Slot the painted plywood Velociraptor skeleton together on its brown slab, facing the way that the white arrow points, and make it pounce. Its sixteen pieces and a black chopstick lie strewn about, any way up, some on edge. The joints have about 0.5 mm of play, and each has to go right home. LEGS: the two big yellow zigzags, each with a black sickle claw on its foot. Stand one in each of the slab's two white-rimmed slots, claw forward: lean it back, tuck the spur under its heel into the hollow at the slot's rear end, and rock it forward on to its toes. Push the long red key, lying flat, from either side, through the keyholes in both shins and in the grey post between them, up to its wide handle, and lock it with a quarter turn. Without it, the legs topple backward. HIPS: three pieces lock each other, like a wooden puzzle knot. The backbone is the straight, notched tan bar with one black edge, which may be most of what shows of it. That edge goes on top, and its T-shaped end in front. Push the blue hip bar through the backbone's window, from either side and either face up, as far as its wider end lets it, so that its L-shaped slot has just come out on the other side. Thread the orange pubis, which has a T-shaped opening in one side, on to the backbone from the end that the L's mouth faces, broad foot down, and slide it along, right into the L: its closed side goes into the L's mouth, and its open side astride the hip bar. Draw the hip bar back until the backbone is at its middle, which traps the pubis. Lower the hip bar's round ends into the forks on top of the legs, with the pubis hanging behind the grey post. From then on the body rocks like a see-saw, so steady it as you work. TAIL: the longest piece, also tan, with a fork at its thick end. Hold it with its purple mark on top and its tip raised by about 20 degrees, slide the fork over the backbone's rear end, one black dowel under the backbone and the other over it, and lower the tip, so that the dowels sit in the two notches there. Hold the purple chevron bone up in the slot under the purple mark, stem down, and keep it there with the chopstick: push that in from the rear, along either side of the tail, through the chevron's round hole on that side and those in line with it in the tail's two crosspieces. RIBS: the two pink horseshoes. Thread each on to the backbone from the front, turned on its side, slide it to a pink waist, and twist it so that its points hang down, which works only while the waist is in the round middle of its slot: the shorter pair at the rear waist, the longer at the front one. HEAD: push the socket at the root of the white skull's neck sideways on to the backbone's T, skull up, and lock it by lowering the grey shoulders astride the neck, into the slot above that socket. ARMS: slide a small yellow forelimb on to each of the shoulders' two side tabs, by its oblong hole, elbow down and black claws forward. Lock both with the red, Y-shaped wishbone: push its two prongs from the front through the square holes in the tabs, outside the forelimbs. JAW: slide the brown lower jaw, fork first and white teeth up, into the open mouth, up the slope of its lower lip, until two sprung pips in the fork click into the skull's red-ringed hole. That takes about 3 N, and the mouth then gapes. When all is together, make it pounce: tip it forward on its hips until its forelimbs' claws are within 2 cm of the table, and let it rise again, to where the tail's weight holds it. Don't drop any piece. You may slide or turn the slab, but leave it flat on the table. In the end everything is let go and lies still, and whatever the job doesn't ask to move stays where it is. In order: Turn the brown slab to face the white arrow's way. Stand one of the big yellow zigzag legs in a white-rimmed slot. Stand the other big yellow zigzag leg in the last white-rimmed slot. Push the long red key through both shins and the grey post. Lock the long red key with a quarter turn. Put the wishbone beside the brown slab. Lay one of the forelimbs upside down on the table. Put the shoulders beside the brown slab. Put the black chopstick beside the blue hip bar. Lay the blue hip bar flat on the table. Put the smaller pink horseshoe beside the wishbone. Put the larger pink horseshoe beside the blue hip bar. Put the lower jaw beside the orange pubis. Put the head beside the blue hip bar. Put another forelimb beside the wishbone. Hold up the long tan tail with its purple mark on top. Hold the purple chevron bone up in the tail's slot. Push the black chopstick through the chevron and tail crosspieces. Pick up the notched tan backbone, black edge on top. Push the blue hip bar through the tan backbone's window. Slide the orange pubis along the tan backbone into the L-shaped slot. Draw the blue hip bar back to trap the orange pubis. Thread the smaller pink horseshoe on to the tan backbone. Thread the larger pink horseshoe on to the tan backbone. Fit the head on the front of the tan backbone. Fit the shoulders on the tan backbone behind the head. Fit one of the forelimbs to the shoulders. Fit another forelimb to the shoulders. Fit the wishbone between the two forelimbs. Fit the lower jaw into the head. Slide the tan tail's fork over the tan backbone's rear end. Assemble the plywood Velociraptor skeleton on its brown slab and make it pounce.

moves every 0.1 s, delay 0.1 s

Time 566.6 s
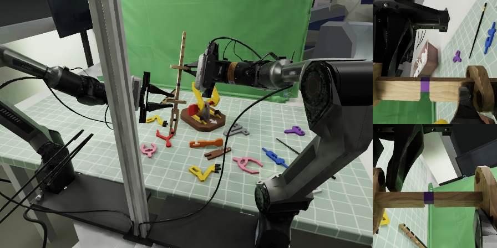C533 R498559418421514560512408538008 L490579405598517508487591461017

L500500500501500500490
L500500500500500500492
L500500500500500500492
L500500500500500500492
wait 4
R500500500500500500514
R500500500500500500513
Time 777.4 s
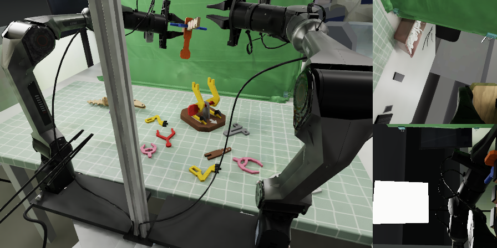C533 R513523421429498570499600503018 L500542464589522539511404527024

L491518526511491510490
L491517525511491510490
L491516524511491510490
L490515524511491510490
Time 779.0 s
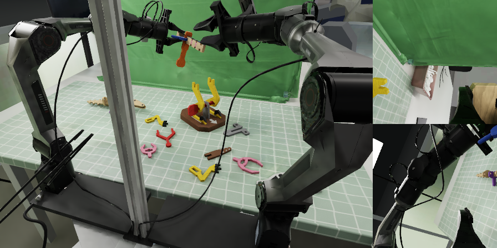C533 R507537416425521562547584529036 L496549477578526557524404511024

R491528507510493477500
R491530507509492477500
R491532507509492477500
R491532507509491477500
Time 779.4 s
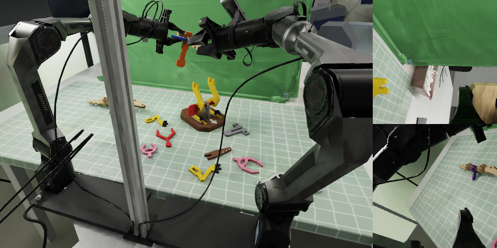C533 R504545416425533558562566542036 L496549477578526557524404511024

R492533507508490477500
R492534506507490477500
R492533505508489478500
R492532505509489478500
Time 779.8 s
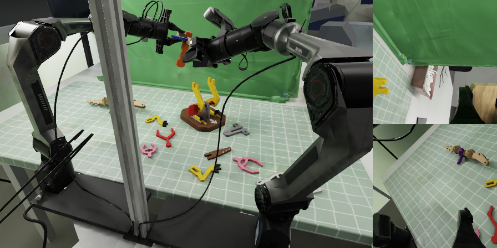C533 R500555416428547552569547555036 L496549477578526557524404511024

R492531505509488479500
R492532505508487479500
R493532504508487479500
R493532504508486479500
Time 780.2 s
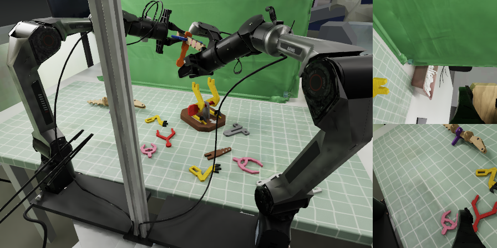C533 R498565415433558545568526568036 L496549477578526557524404511024

R493530504509486480500
R493529504509485480500
R493528504509485481500
R494528503509485481500
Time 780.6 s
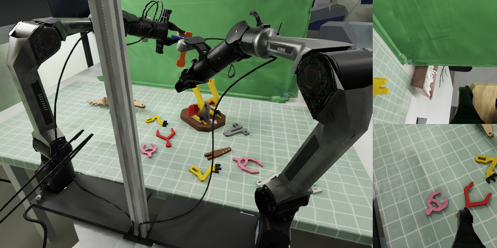C533 R495575414439569539559506581036 L496549477578526557524404511024

R494526503509484481500
R494526503509484482500
R494525503509483482500
R493523504510483483500
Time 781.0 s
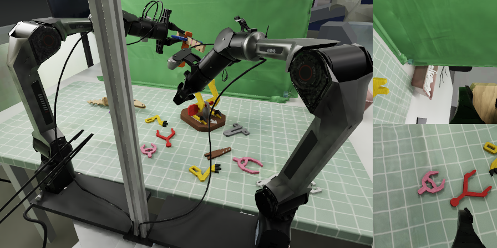C533 R494583413447578534542490590036 L496549477578526557524404511024

R493523504510483483500
R493522504510482483500
R493521503510482484500
R493521503509481484500
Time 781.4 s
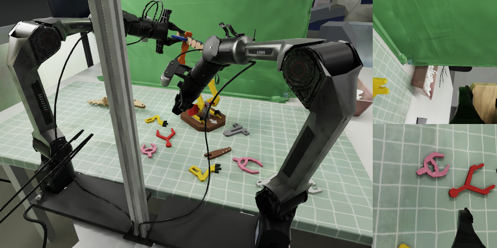C533 R492591412456584531520476595036 L496549477578526557524404511024

R492520503510481484500
R492520503510481484500
R491518503510481485500
R492517504510481486500
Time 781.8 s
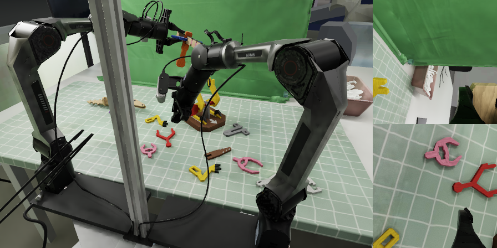C533 R490597411464589529495467594036 L496549477578526557524404511024

R491517503509480486500
R491517503509480486500
R490516502509479486500
R489515503510479486500
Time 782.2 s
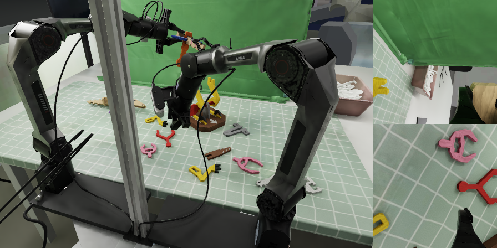C533 R488603410472592529469463588036 L496549477578526557524404511024

R488514503510479487500
R488514503510479487500
R488513503509479488500
R488513502509479488500
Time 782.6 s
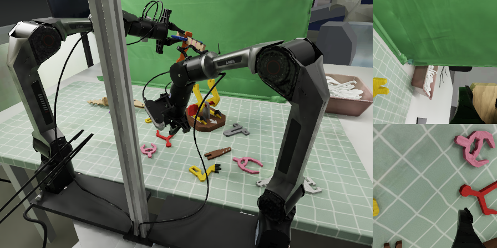C533 R485607409479593531445462574036 L496549477578526557524404511024

R487513502509478488500
R486513501509478488500
R486513501509478488500
R485513500509478488500
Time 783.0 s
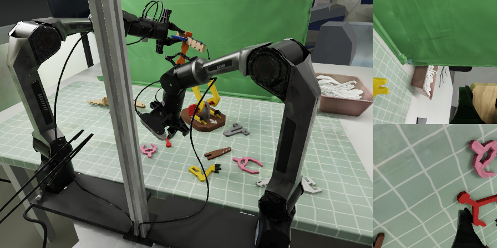C533 R482611408484593535425466556036 L496549477578526557524404511024

R485512500509478488500
R485512499508478488500
R484512499508477488500
R484512499508477488500
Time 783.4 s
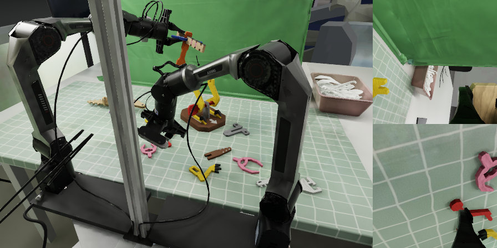C533 R479615407488592539410474535036 L496549477578526557524404511024

R482511498509477488500
R482510498509477489500
R482509498508478490500
R483508498507480491500
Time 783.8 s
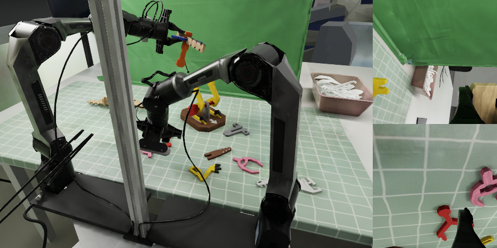C533 R475618406491590543402485510036 L496549477578526557524404511024

R485508498506483492500
R489505499504489496500
R489504500504490497500
R489505499504490496500
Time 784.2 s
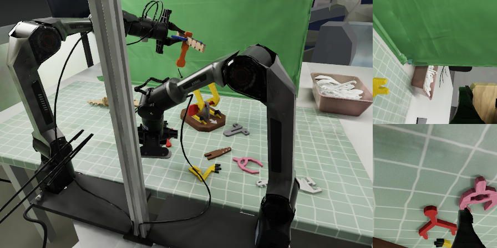C533 R472620404491588546400493494036 L496549477578526557524404511024

R488507498504488495500
R488507497504487494500
R490506498503490496500
R492504499502494498500
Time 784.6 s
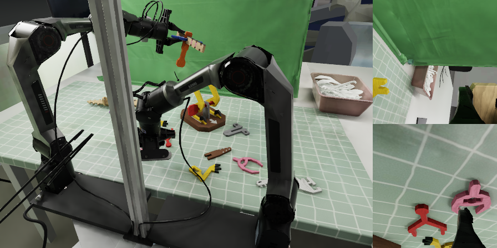C533 R470621403490587548401498484036 L496549477578526557524404511024

R494503501501496499500
R495503501
R495503501
R495503501
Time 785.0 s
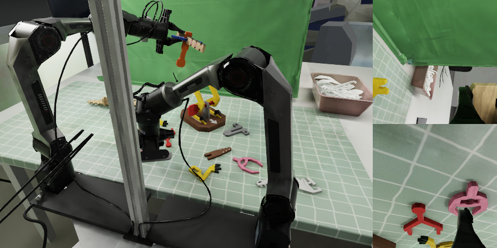C533 R469621403490587548402500481036 L496549477578526557524404511024

R495502501
R496500501
R498499500
hold
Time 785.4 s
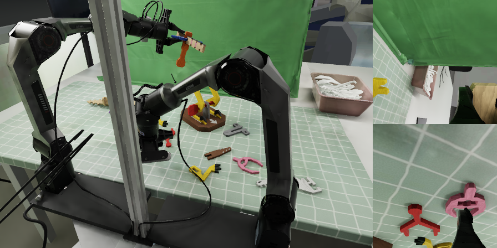C533 R468622403490587548402500479036 L496549477578526557524404511024

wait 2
R499509504
R499517508
R499517508
R501516508
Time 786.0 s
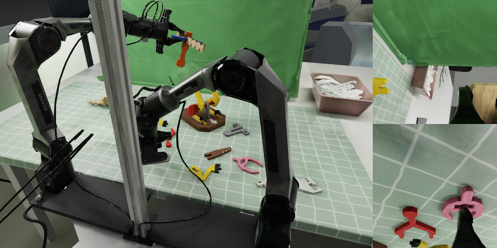C533 R467624404489587549403500477036 L496549477578526557524404511024

R502515508
R503515508
R504514507
R504510506
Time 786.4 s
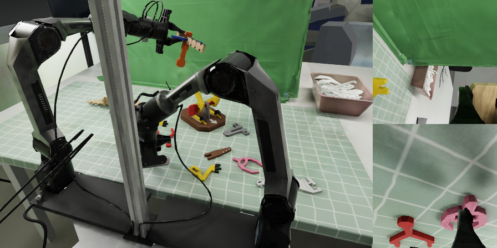C533 R466629406488587549403500477036 L496549477578526557524404511024

R504510505
R504510504
R504511504
R504510504
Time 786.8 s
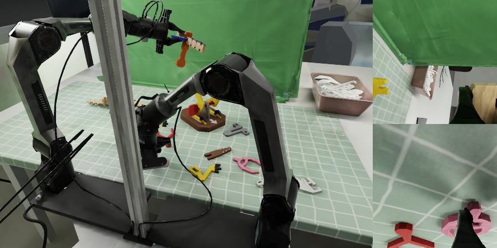C533 R466631407488587549403500477036 L496549477578526557524404511024

R505508503
R505505502
R505504501
R506503501
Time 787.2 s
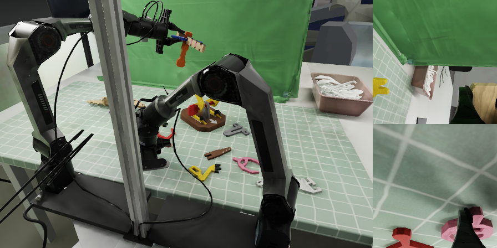C533 R466633408488586549403500477036 L496549477578526557524404511024

R505503501
R506503501
R505503500
R504503500
R502501500
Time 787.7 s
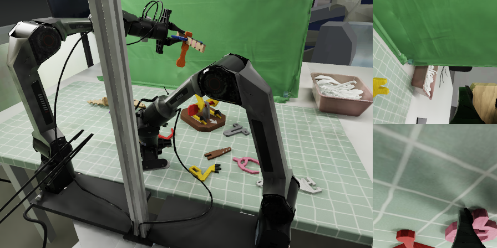C533 R466633408489587549402500478036 L496549477578526557524404511024

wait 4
R503502500500501499500
R504503500500502498500
R504503500
R503502500
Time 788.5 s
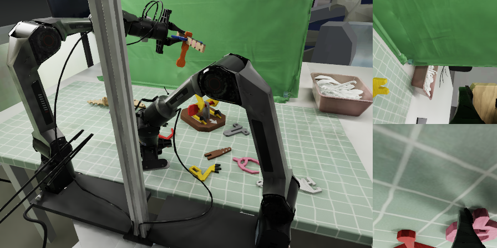C533 R467633408489587549402499479036 L496549477578526557524404511024

R502502499
R503502499
R502502500
R502502499
R501502499
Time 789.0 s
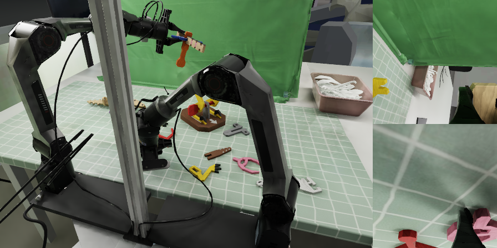C533 R467633408489587549402500479036 L496549477578526557524404511024

R501502499
hold
hold
R500501499500500500464
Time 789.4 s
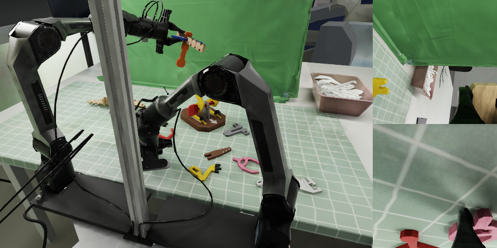C533 R467633408490587549402500480036 L496549477578526557524404511024

R500501499500500500464
R498501499500500501479
R498501499500499501490
R498501499500499501490
